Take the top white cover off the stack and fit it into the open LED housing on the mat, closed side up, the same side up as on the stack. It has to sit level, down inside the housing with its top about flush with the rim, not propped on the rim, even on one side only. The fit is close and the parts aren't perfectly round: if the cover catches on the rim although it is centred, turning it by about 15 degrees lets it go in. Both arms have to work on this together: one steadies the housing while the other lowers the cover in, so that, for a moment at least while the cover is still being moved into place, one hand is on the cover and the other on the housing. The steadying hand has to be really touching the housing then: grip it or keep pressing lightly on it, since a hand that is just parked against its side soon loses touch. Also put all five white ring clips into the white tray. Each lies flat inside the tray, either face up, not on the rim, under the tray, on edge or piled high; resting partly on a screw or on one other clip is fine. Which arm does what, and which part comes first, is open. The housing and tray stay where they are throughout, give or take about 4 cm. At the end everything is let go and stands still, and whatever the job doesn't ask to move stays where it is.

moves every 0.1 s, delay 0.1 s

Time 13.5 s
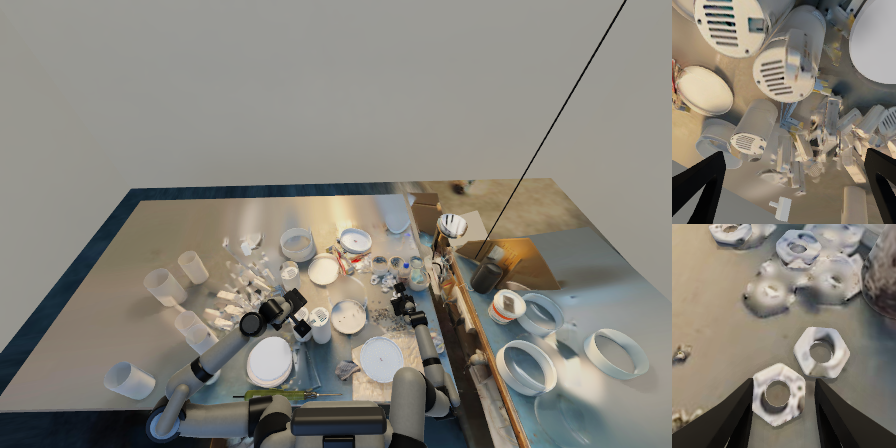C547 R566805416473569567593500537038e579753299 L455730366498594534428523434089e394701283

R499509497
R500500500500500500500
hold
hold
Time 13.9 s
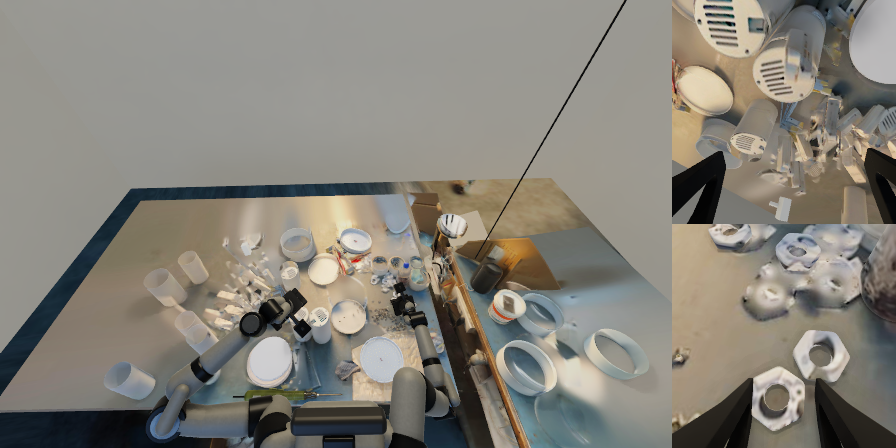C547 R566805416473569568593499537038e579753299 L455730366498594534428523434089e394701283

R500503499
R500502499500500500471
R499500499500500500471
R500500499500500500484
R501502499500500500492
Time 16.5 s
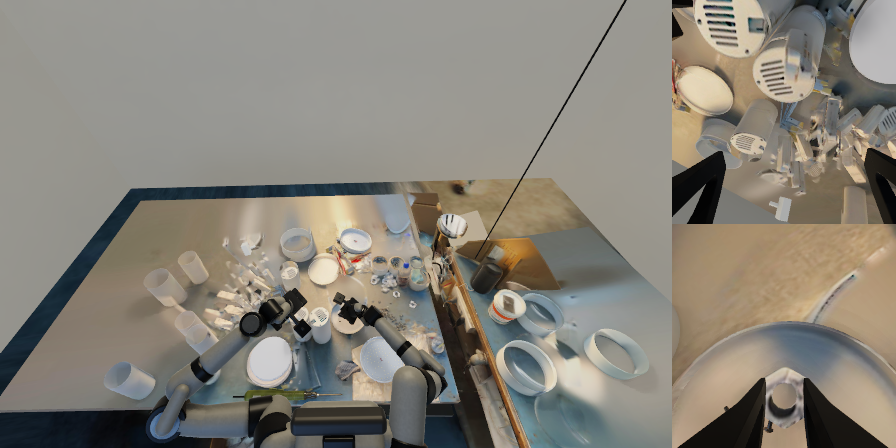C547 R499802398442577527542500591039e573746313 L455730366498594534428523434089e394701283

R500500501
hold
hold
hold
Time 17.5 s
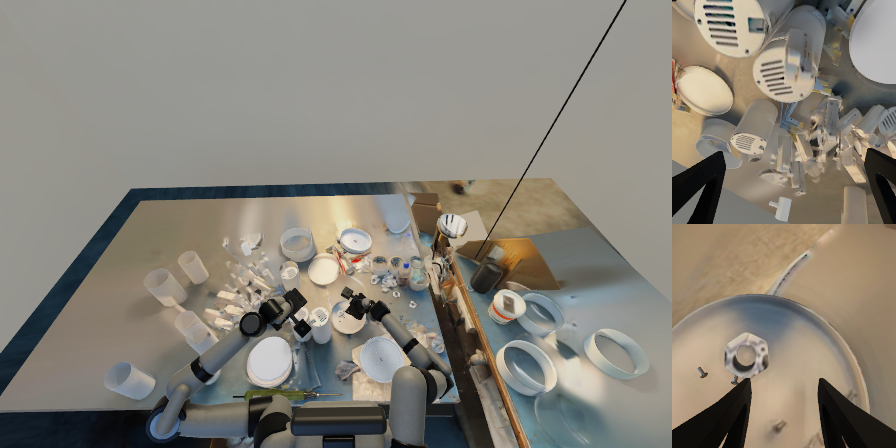C547 R515795404447579531550500586042e578741313 L455730366498594534428523434089e394701283

R572494522496510496505
R575500521496510495505
R574502522497510496500
R572502524498510496500
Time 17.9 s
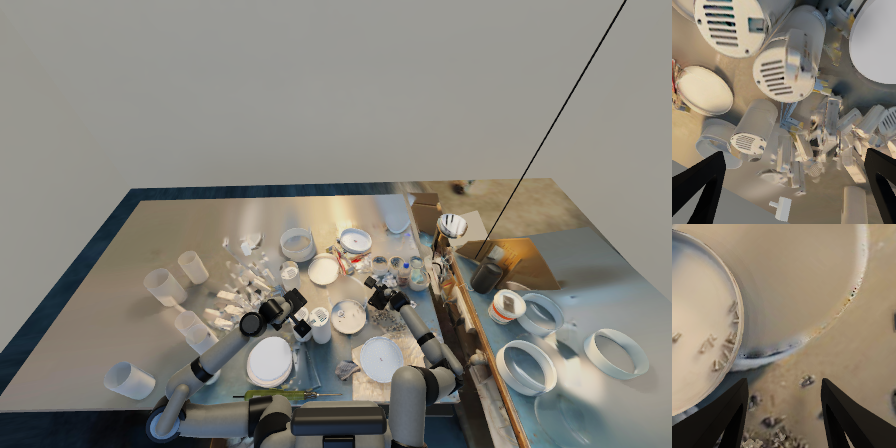C547 R543795413456583533563502578046e583735315 L455730366498594534428523434089e394701283

R566505522498509496500
R557507520498508497500
R534505515499504499500
R519503510500502500500
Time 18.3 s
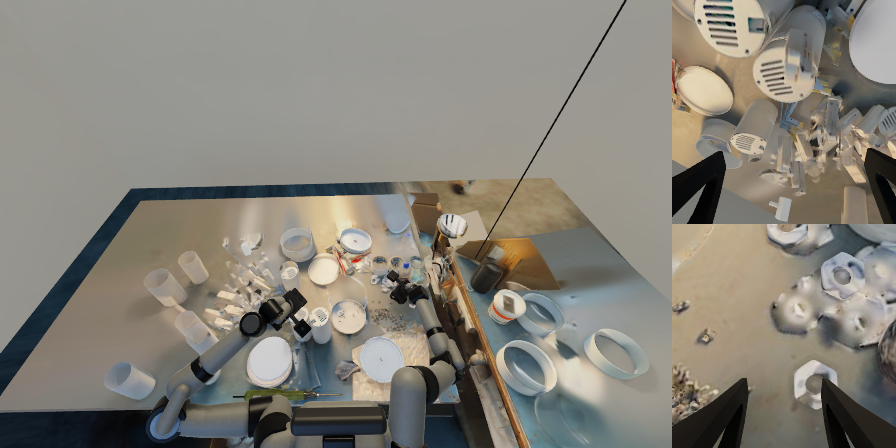C547 R567799420465587535571500570046e583731318 L455730366498594534428523434089e394701283

R506500506
R499496505
R499496502
R500497501
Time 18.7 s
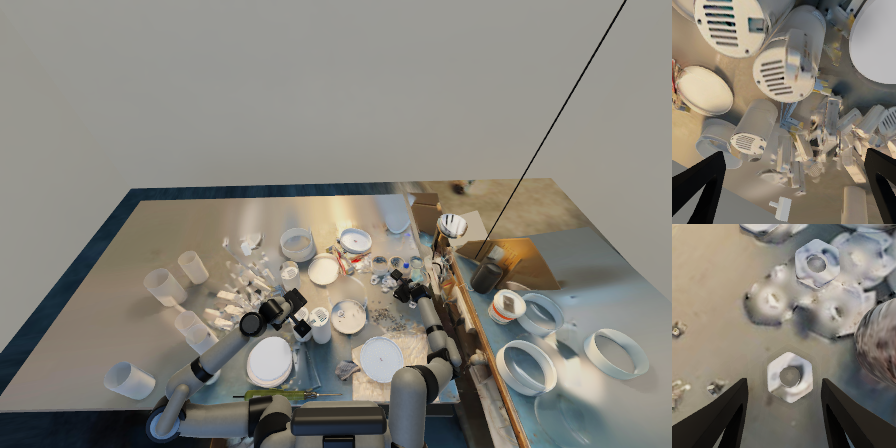C547 R569800422465587536572500569046e581730320 L455730366498594534428523434089e394701283

R501497501
R501498501
R501497501
R501497501
R500498501
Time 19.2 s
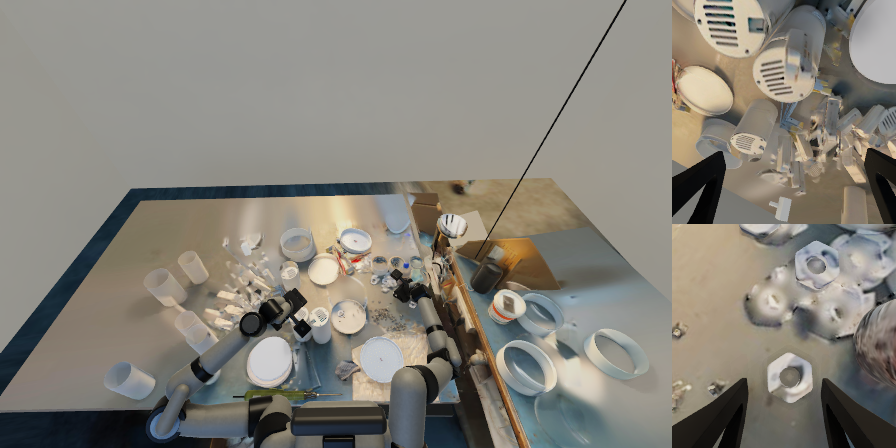C547 R569799422465586536572500570046e581730320 L455730366498594534428523434089e394701283

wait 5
R501502500500500500492
R502505501500500500492
R502507501
R500507501
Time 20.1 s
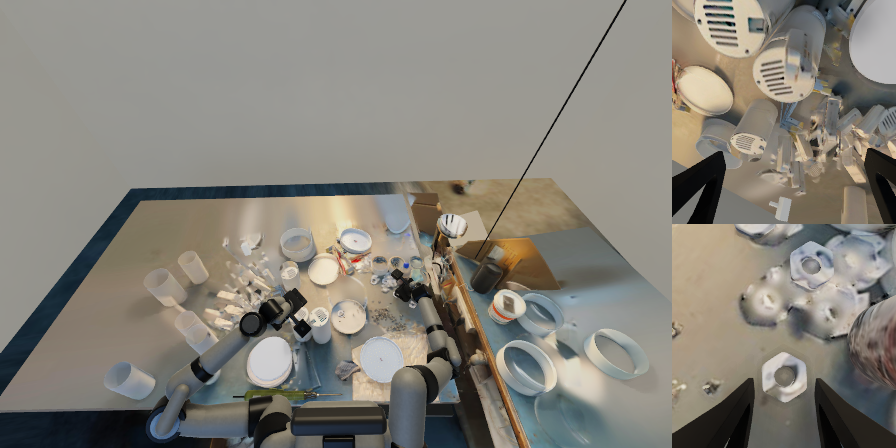C547 R571800422465587536572500569038e580730320 L455730366498594534428523434089e394701283

R498505501
R499505501
R499506501
R499507500
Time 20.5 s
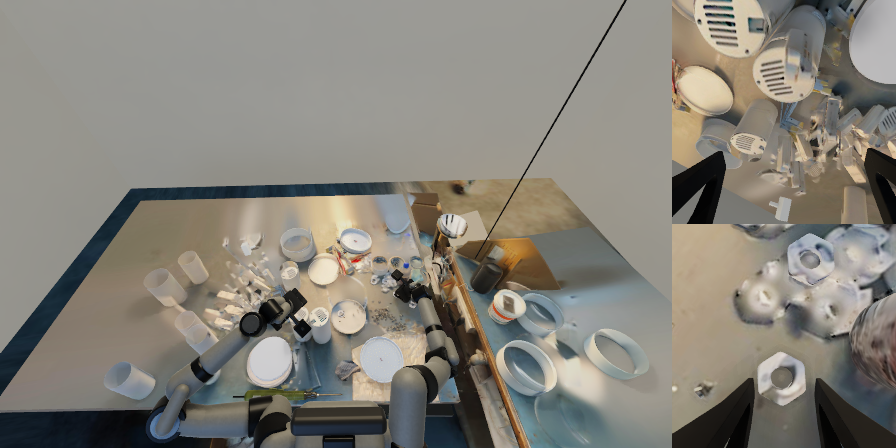C547 R571802423465586536572500570038e579731321 L455730366498594534428523434089e394701283

R498507500
R499507500
R499508499
R499507500
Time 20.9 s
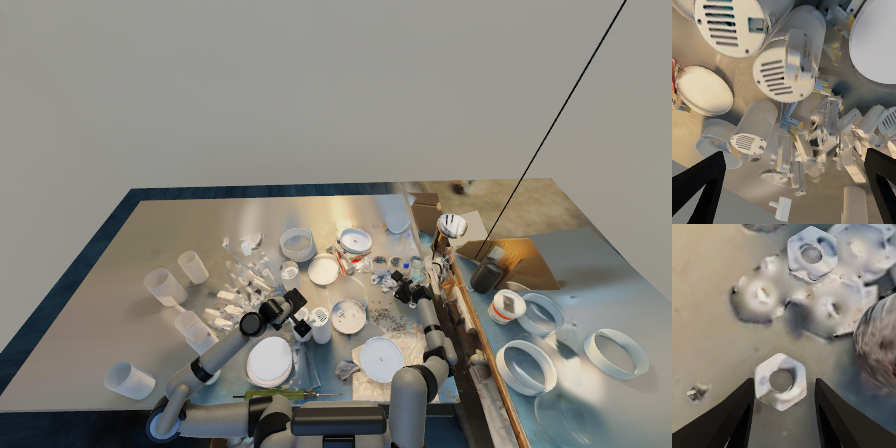C547 R571804423465586536572500570038e578731322 L455730366498594534428523434089e394701283

R499506499
R499506499
R498505500
R499506499
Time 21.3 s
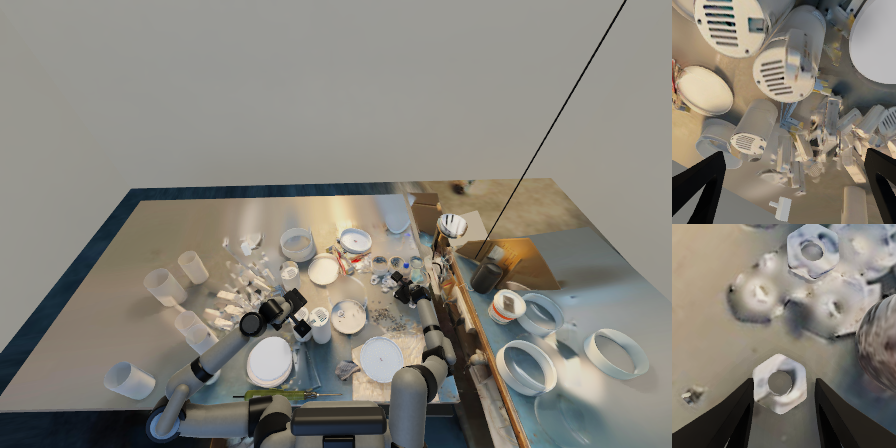C547 R571805423465586536572500570038e577732322 L455730366498594534428523434089e394701283

R499506499
R500507499
R500500500
R500500500
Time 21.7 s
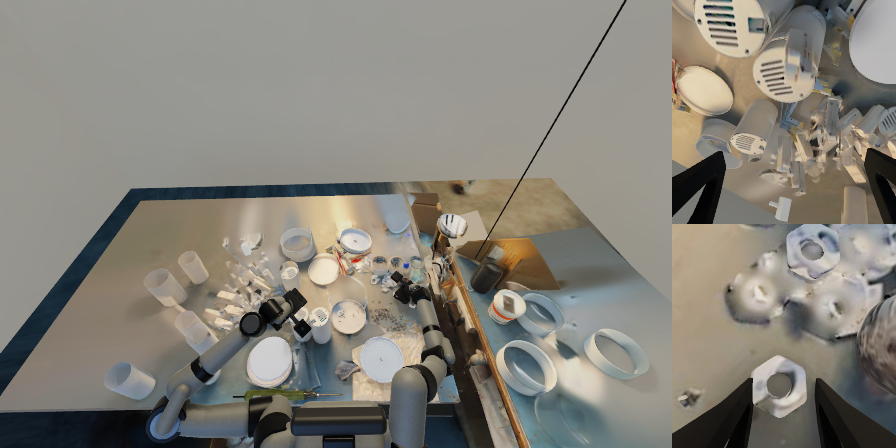C547 R571806423464586536571500570038e577732322 L455730366498594534428523434089e394701283

hold
R500503499
R500501499500500500471
R500501499500500500471
R500501499500500500484
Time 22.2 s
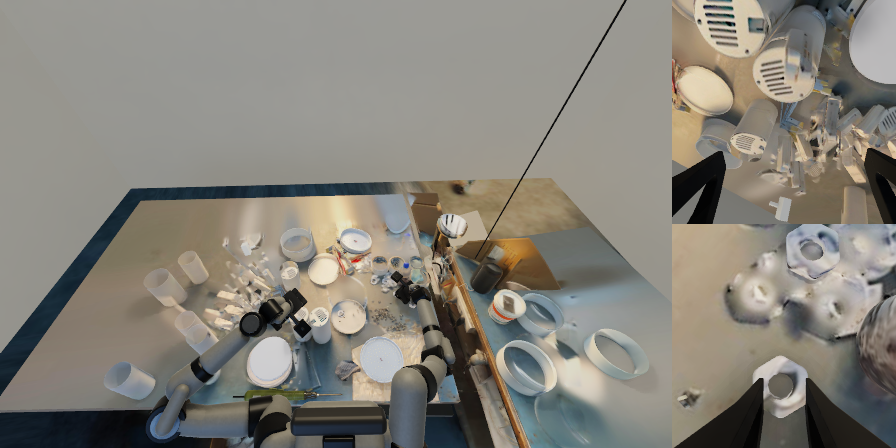C547 R571806423464586536571500570021e577732322 L455730366498594534428523434089e394701283

R500501499500500500492
R500501499500500500492
R501501499500500500492
hold
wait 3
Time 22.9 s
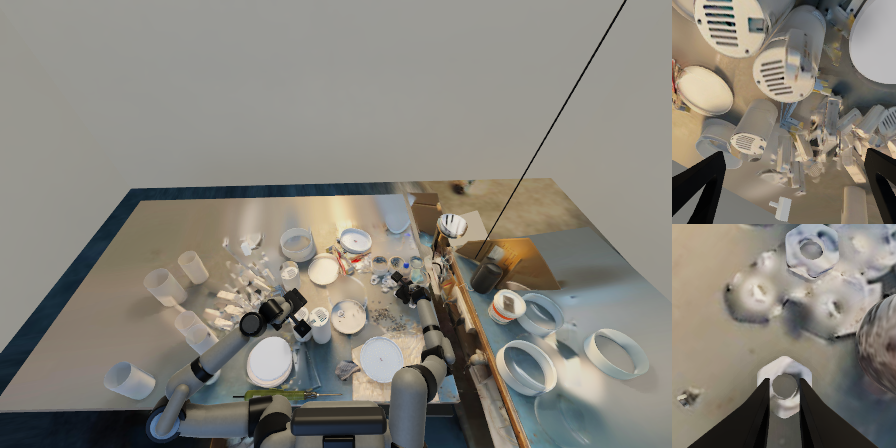C547 R571806423465586536572500570018e577732322 L455730366498594534428523434089e394701283

hold
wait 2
R497495499
R494489497
R482480493500495499490
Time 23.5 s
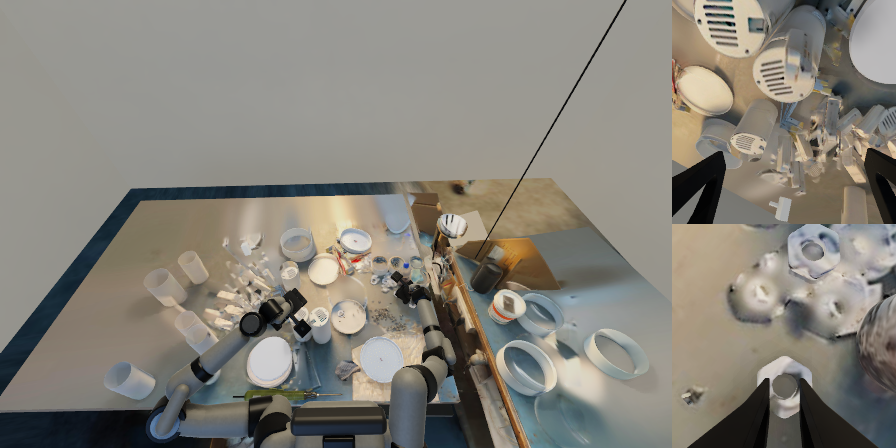C547 R569803423464586536571500570018e579731321 L455730366498594534428523434089e394701283

R474476489499492498490
R460476484499486498490
R451478480499481498490
R443485476498477498490
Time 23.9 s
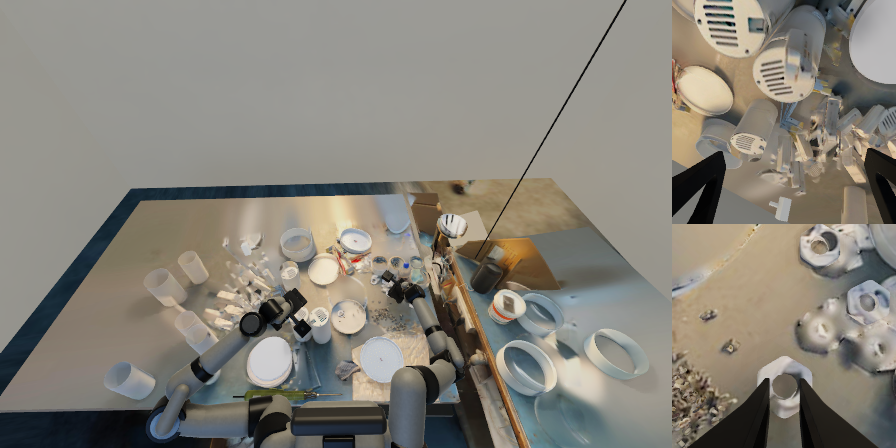C547 R553795416460588528556499583018e583729318 L455730366498594534428523434089e394701283

R442489477498475497490
R443496479499475496490
R443501481500476497490
R446508484500480498490
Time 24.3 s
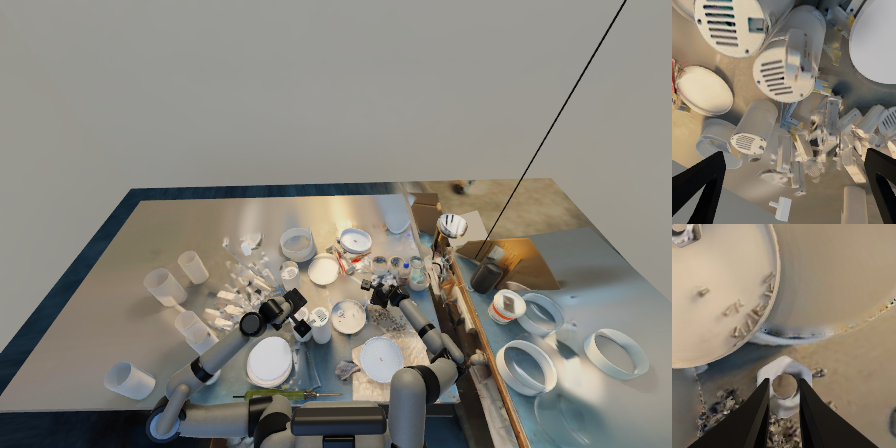C547 R534795407458590512529501596018e583727319 L455730366498594534428523434089e394701283

R451513486500484499490
R467513492500490500490
R480514495500495500490
R491511498
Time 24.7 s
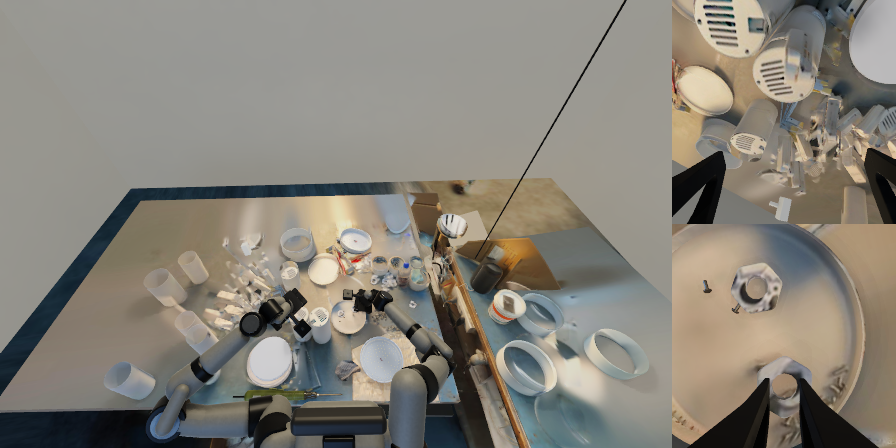C547 R517800401457590504509500600018e577730322 L455730366498594534428523434089e394701283

R495509499
R495505500500500500525
R497501501500500500525
R497500502501499500519
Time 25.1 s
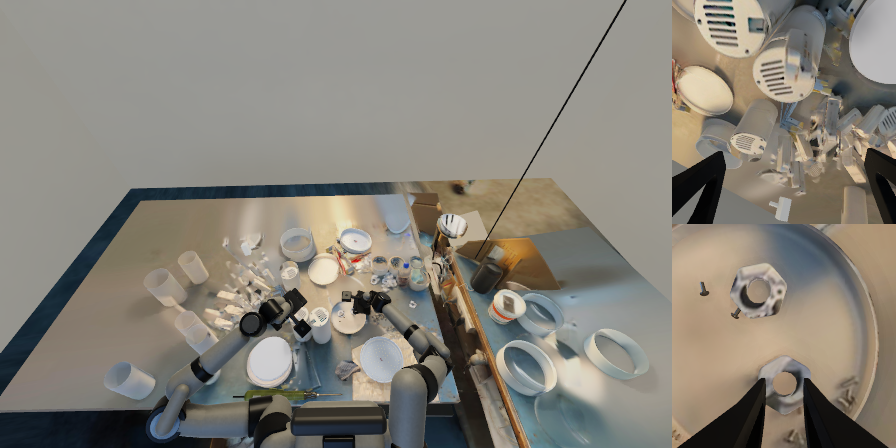C547 R516802400457590503509501600031e576731322 L455730366498594534428523434089e394701283

R498500502
R498500501
R498499501
R498499501
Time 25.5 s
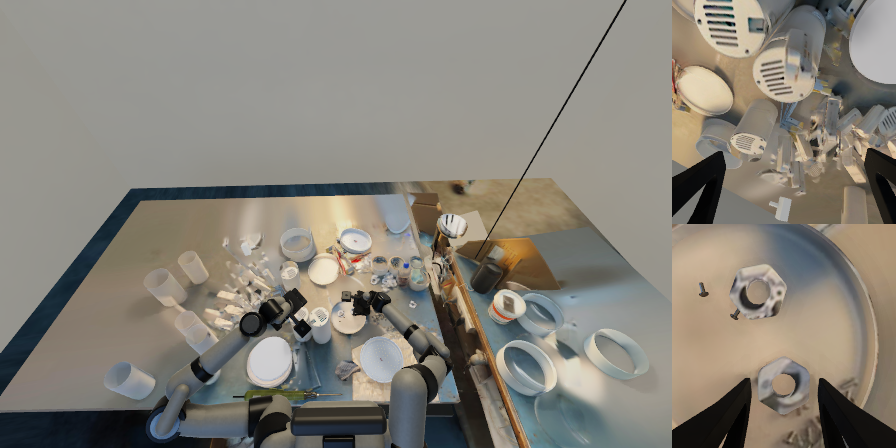C547 R516802400457590503509501600042e576731322 L455730366498594534428523434089e394701283

R500495503501503500500
R502492504501505500500
R507486510501511501500
R511482514502517503500
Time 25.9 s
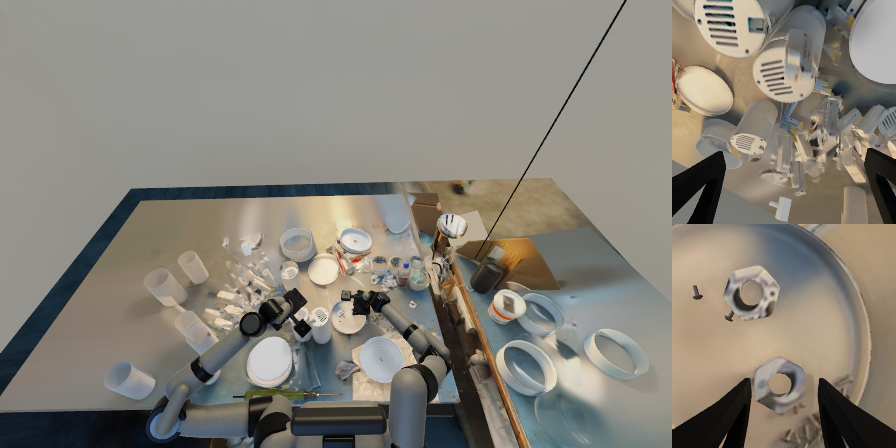C547 R516800402458590507516500599042e576731322 L455730366498594534428523434089e394701283

R519482522503524503500
R521488522502527504500
R520494522502528504500
R516497523503527505500
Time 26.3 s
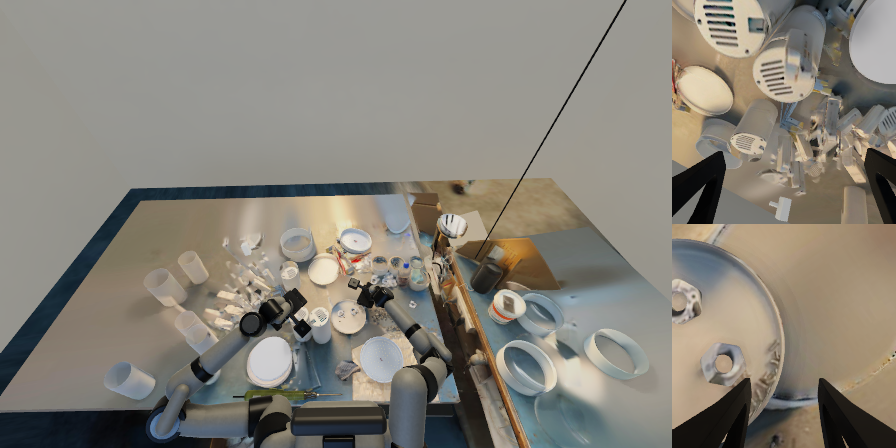C547 R526794413462588528552495585042e575734321 L455730366498594534428523434089e394701283

R514499524503527506500
R516501525503528505500
R516504525502528505505
R515507524502528506505
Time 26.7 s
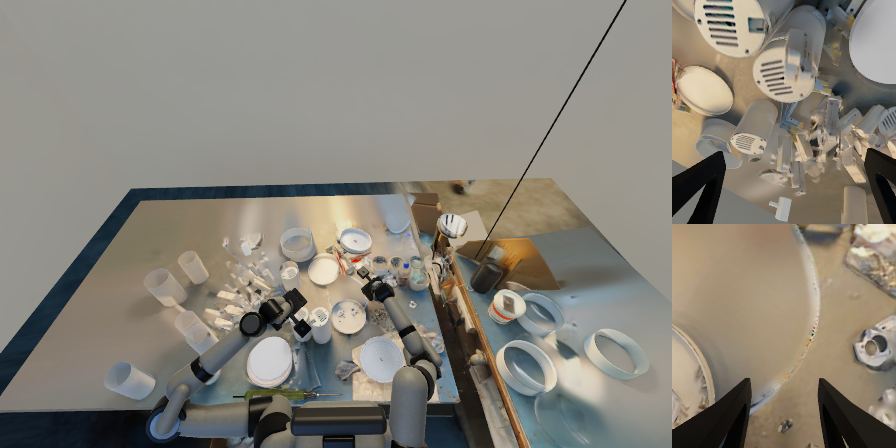C547 R533792425472583548581494558044e566742322 L455730366498594534428523434089e394701283

R515508524503528506500
R513509524503528505500
R511511522502524504500
R507510520502520504500
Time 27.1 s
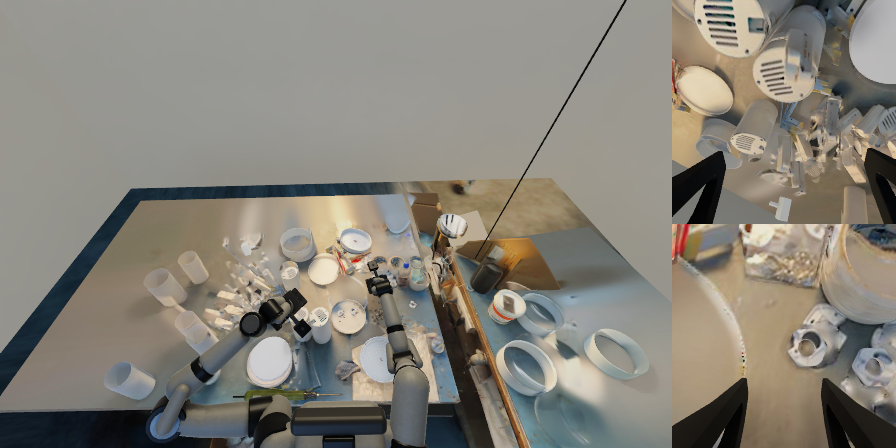C547 R542796435489580559598498521046e552745325 L455730366498594534428523434089e394701283

R505506514502513503500
R503498513503508502500
R501498507501504501500
R502497504
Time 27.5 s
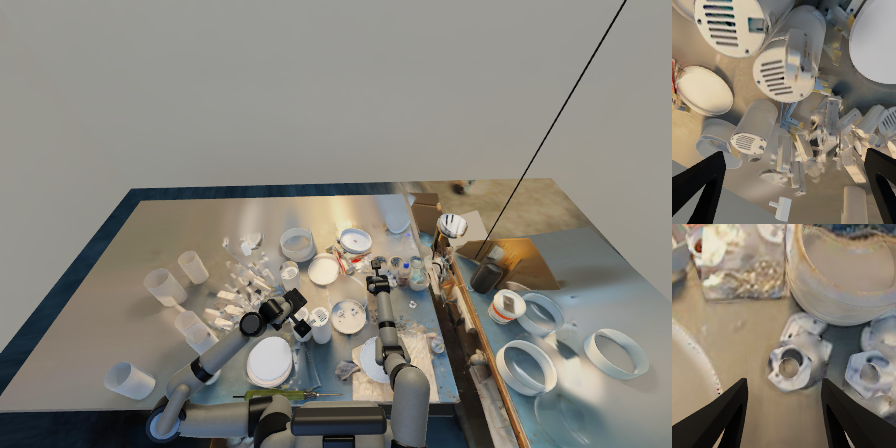C547 R543799439495579561600500508046e544743328 L455730366498594534428523434089e394701283

R501498501
R503498501
R503499501
R503499501
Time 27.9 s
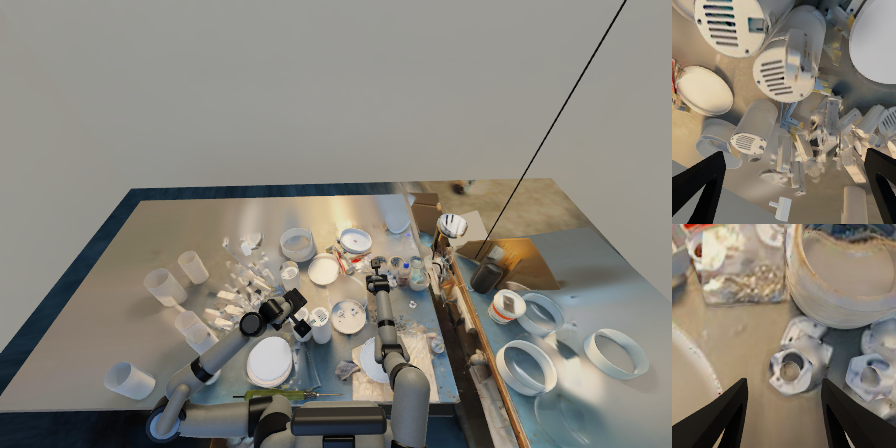C547 R543798439495579561600501508046e544742329 L455730366498594534428523434089e394701283

R502498501
R501498501
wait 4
R501502501500500500492
R501504502500500500492
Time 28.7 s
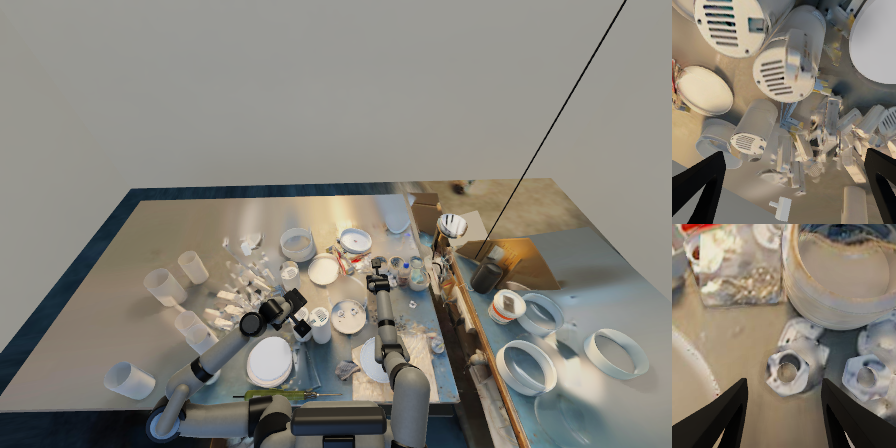C547 R543798440495579561600501507044e544742329 L455730366498594534428523434089e394701283

R500506503
R498505503
R497504503
R497504504
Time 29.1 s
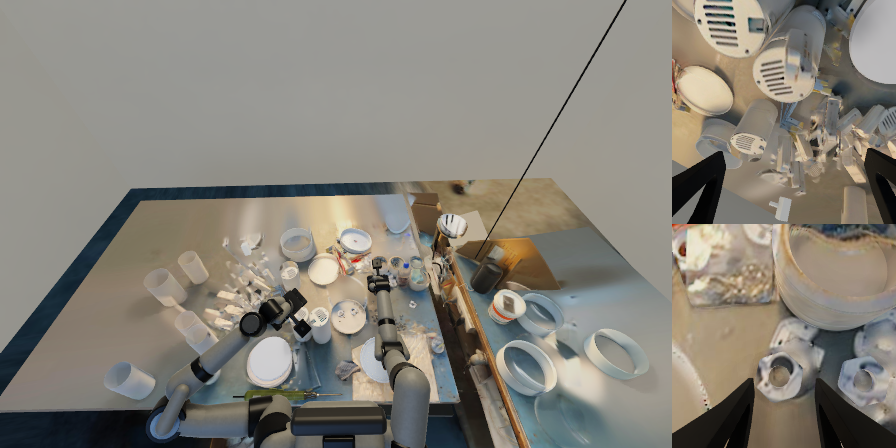C547 R545800441496579561600500507038e544740331 L455730366498594534428523434089e394701283

R497505504
R496503502
R495502501
R496504501
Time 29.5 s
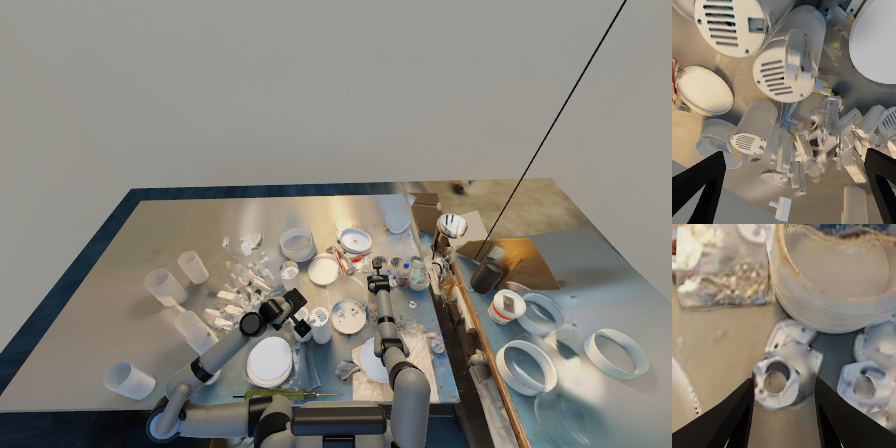C547 R545802441497579561600499506038e543738332 L455730366498594534428523434089e394701283

R496506501
R496507500
R495506500
R495505500
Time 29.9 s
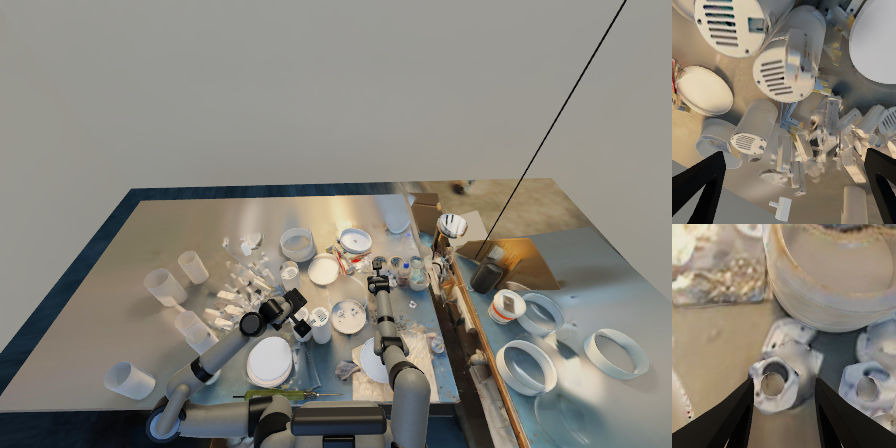C547 R545804441497579561600499506038e543736333 L455730366498594534428523434089e394701283

R495505500
R495504501
R495504501
R495505499
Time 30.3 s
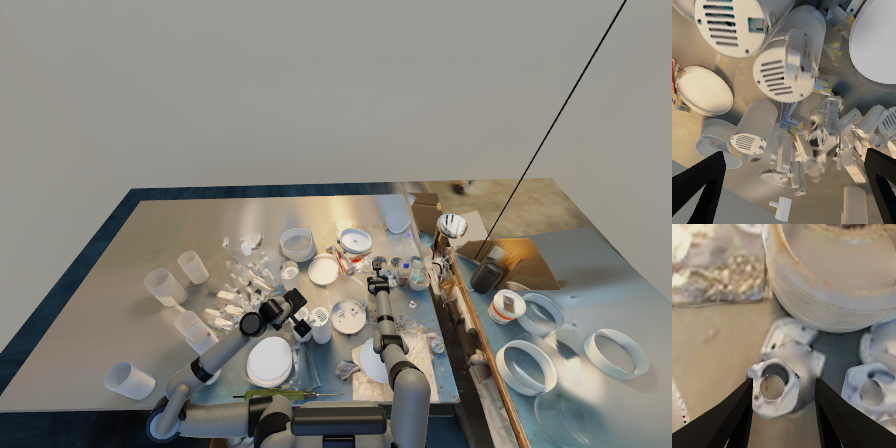C547 R545805442497579562600499506038e542734334 L455730366498594534428523434089e394701283

R495505499
R495506499
R495508498
R495509498
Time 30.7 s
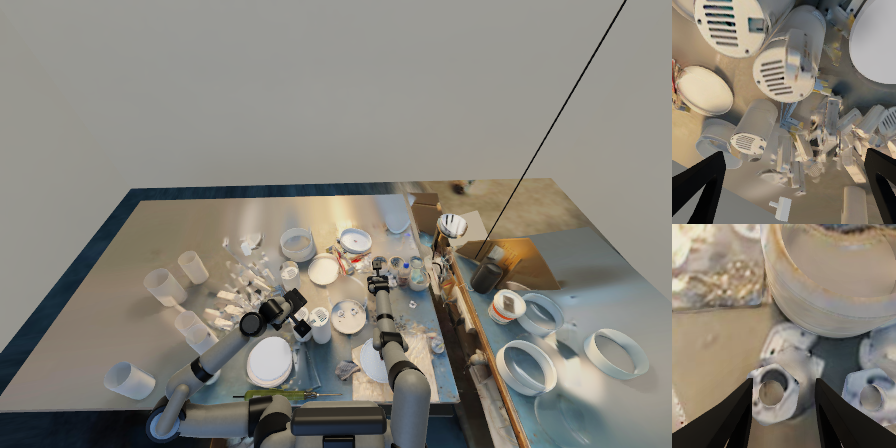C547 R545805443497578562600499506038e542731336 L455730366498594534428523434089e394701283

R494510496e497497502
R500500500500500500500
hold
hold
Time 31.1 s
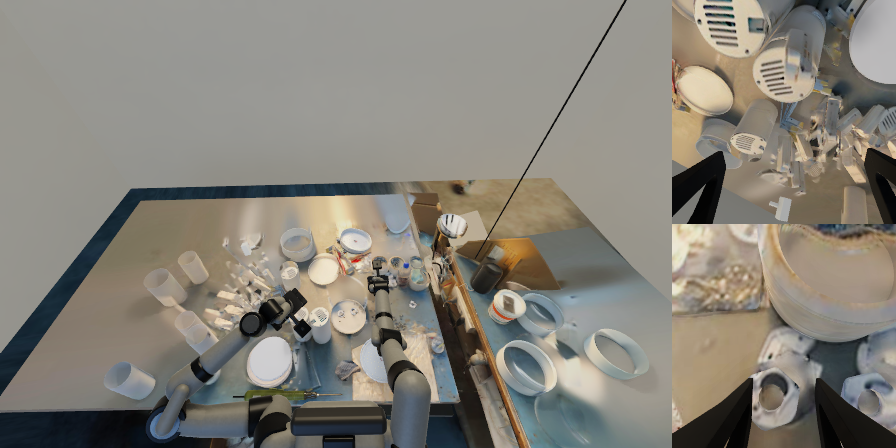C547 R546805443498578563600498506038e541729337 L455730366498594534428523434089e394701283

R498503498
R499503498499500500471
R500503498499500500471
R500502499500500500484
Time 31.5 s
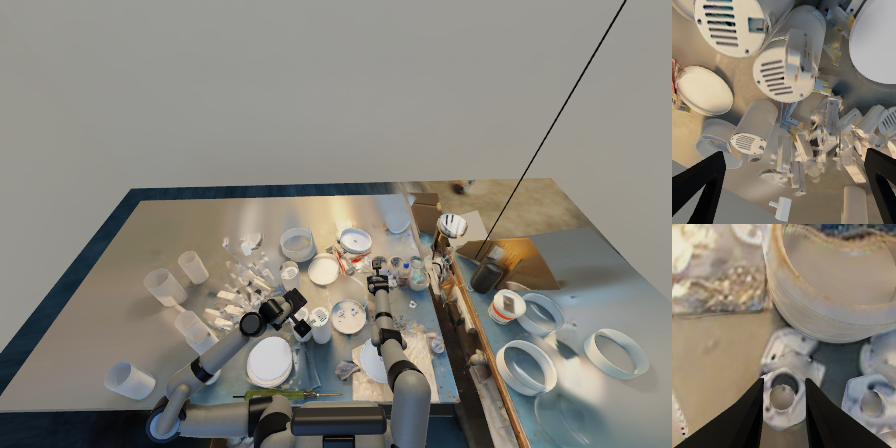C547 R546805443498578563600499506018e541730336 L455730366498594534428523434089e394701283

R499502498500500500491
R498500499500500500491
R501504497499500500491e500499501
R503503498e501495502
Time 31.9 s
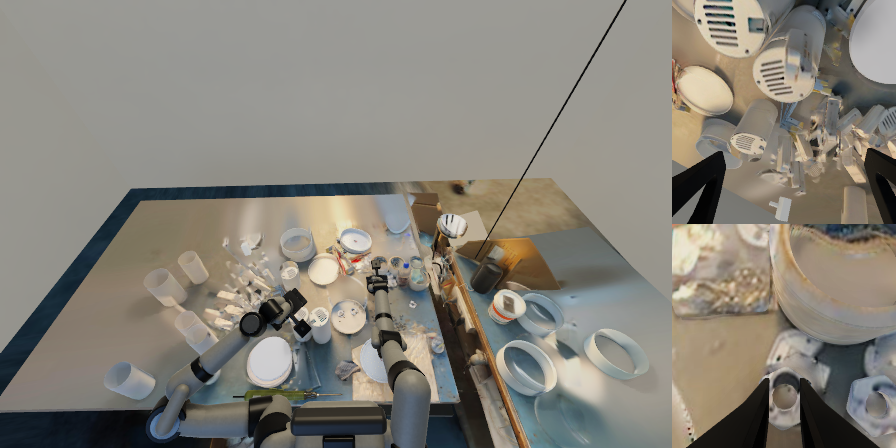C547 R545805443497578563600499506018e541731336 L455730366498594534428523434089e394701283

R502501499
hold
hold
hold
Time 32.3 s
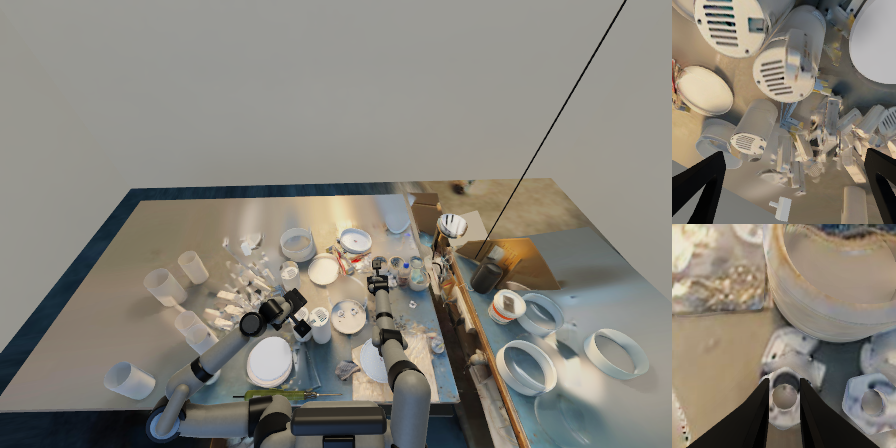C547 R545805443497578563600499506018e542732335 L455730366498594534428523434089e394701283

R497495498
R496488496500499500490
R490485486500493501490
R487481479499489500490
R477482473499482501490
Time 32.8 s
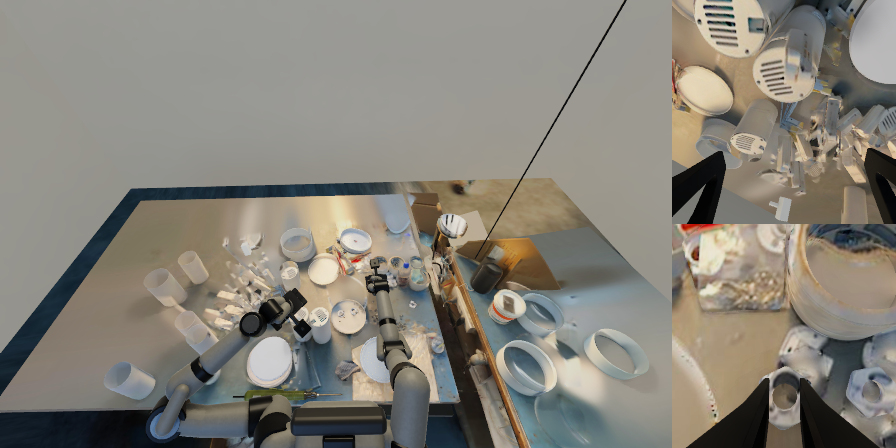C547 R541797439493578562599498515018e549741328 L455730366498594534428523434089e394701283

R471483470499476501490
R471490467499473500490
R474494467499472500490
R473499467499471500490
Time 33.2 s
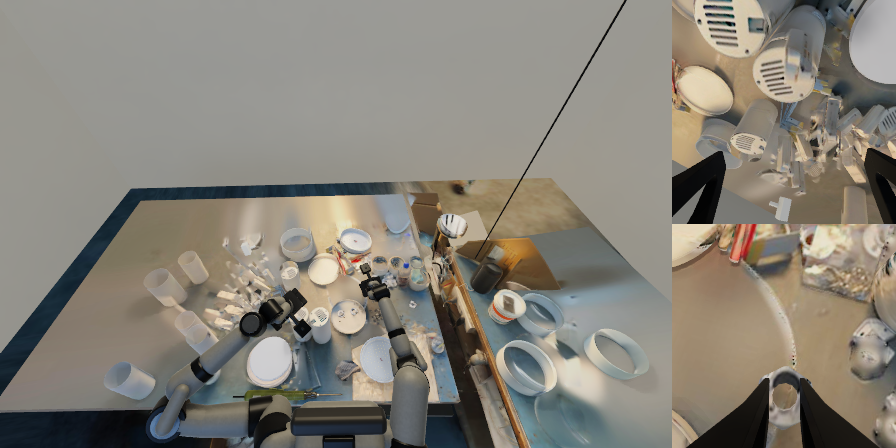C547 R527792426470579554587499550018e561746320 L455730366498594534428523434089e394701283

R473500469499471500490
R472503469499472500490
R471502471500472500490
R474507475501477499490
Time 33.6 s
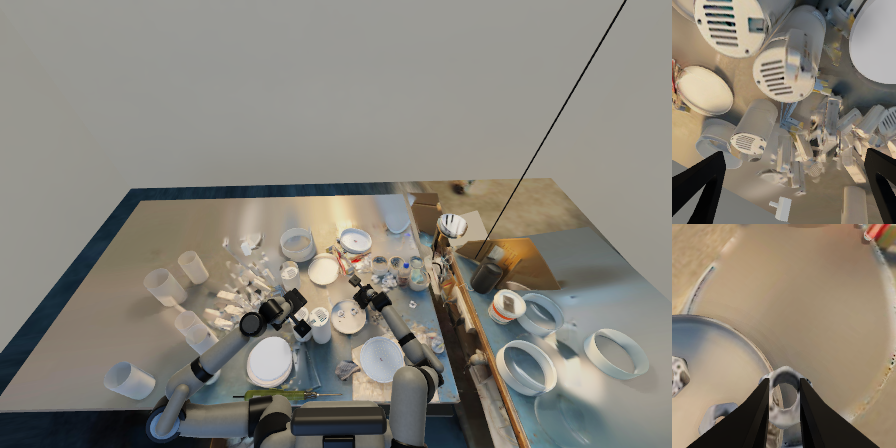C547 R514796411450579536560502580018e572744316 L455730366498594534428523434089e394701283

R478513479501481499490
R484515485500488500490
R489513490500493500490
R496510496
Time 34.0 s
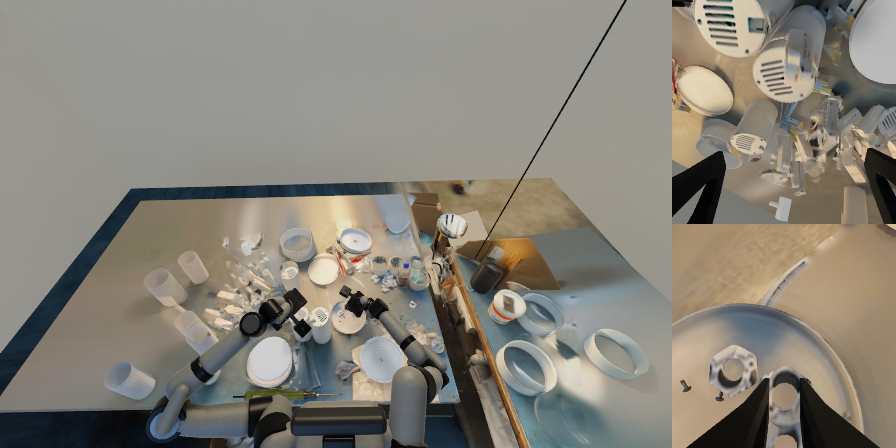C547 R508800405445579527544499590018e574742316 L455730366498594534428523434089e394701283

R495507497
R497505498499499500525
R497501500500499500525
R496498501500499501518
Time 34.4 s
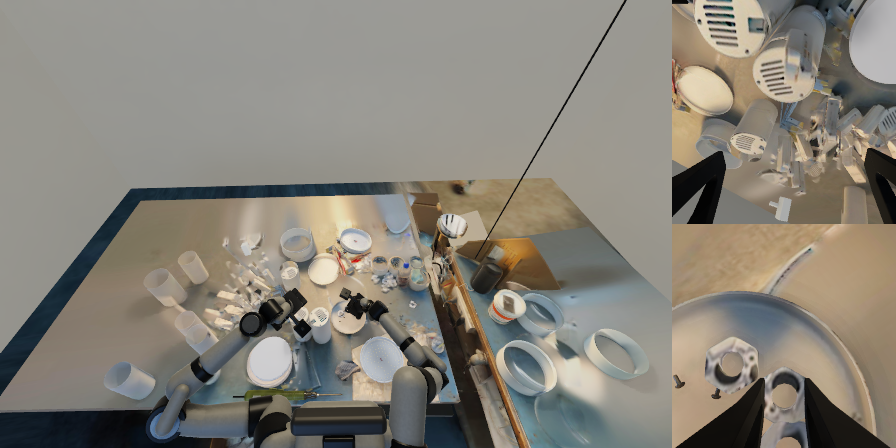C547 R508803404445579527543500590039e574743315 L455730366498594534428523434089e394701283

R496498501
R497498501
R497498500
R498498501
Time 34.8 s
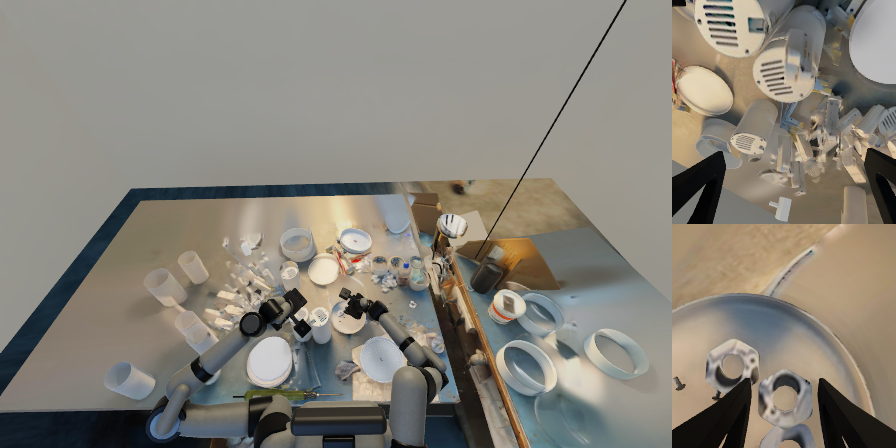C547 R507803404445579526543500590042e573743315 L455730366498594534428523434089e394701283

R503494501500502500500
R509490501500504500500
R526484502499510499500
R542481504499516498500
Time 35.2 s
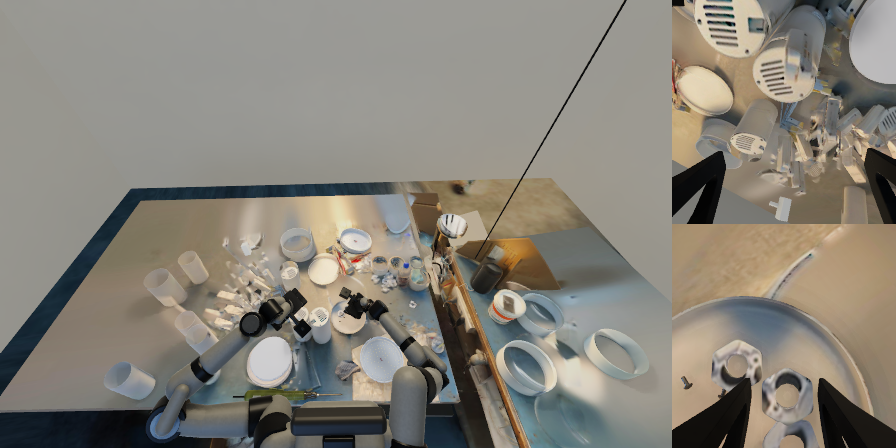C547 R508800404445579527546501589042e575743314 L455730366498594534428523434089e394701283

R559486503498521497500
R566491501497523497500
R571498499496524497500
R571501499496523497500
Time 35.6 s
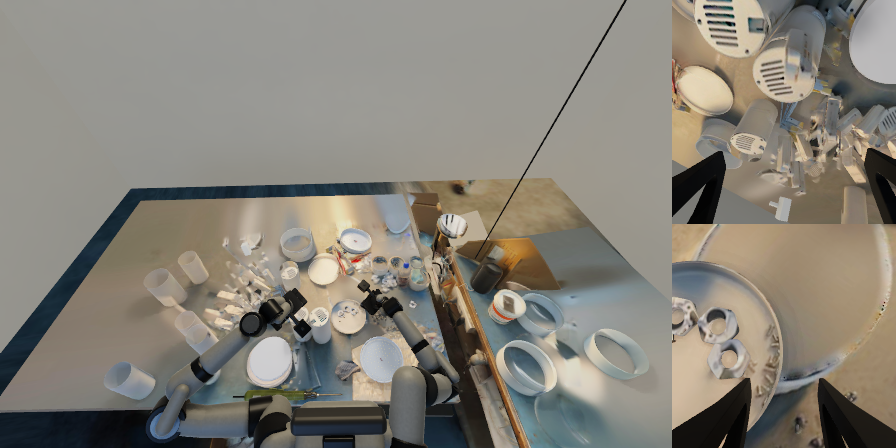C547 R531793407457581540570502571042e581743309 L455730366498594534428523434089e394701283

R569504498496522497505
R568505499496523497505
R568507500496523498500
R567509501497523498500
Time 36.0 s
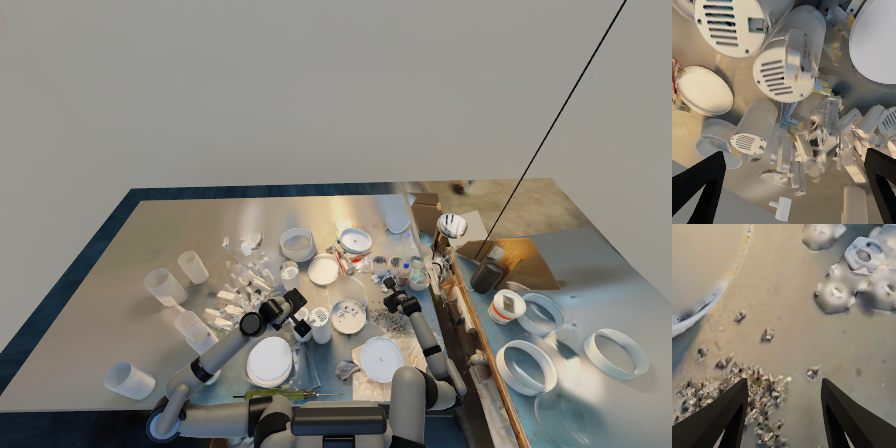C547 R563792408477584549591501542046e583746304 L455730366498594534428523434089e394701283

R558513499497520498500
R547513499497517499500
R532510500498511500500
R523506500499507499500
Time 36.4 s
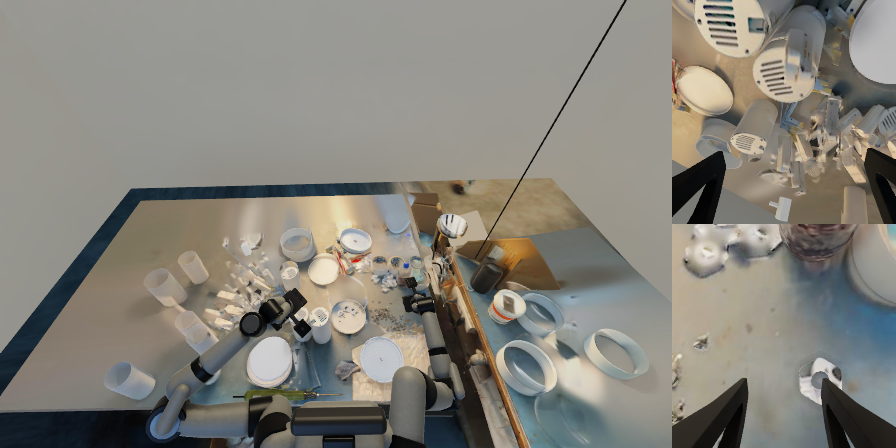C547 R583798408489587549598502519046e582747304 L455730366498594534428523434089e394701283

R511501501500503499500
R505498502
R502496503
R503497503
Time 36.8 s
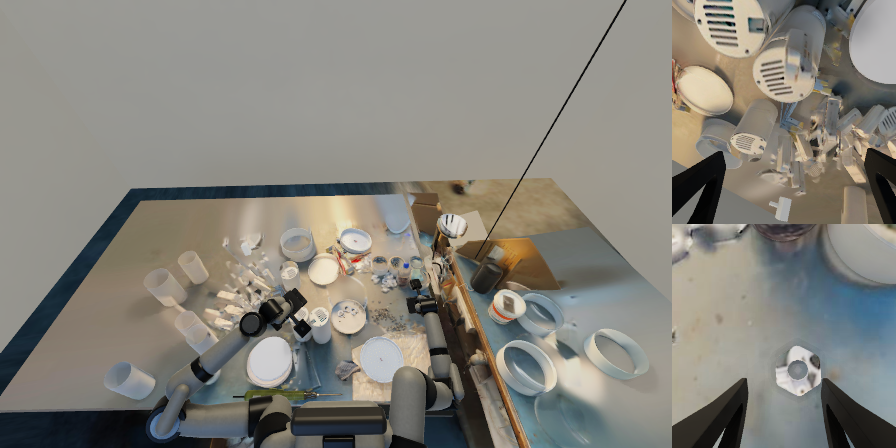C547 R585799408490587549599502517046e582747304 L455730366498594534428523434089e394701283

R503497503
R503497502
R502498501
R501498501
R501499501
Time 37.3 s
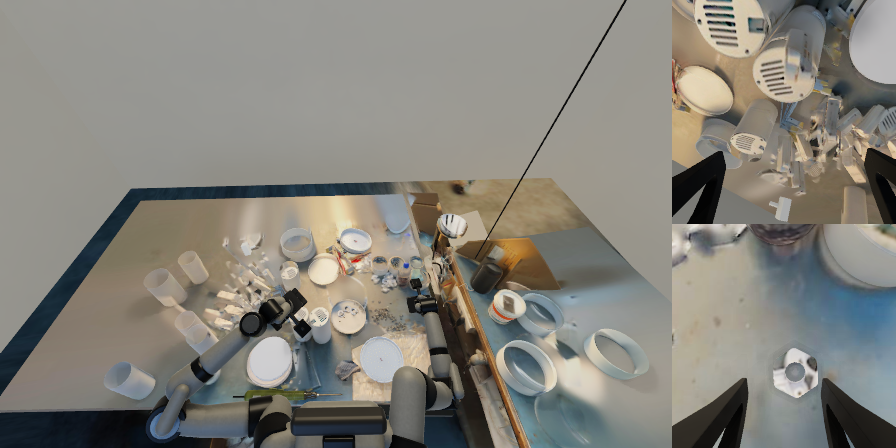C547 R586799408491587549599501516046e582747305 L455730366498594534428523434089e394701283

R501499501
hold
hold
hold
